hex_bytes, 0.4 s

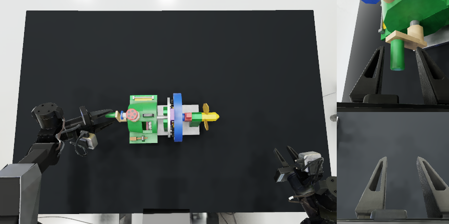R 334 661 -24, -12 61 78, 99 0 15, 34. L -196 726 85, 86 36 36, 1 69 -72, 36. Camera 853, 0 99 14, 100 0 0

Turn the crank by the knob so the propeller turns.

800800800800800800A1D8117CB53C7FE8377FA9D2
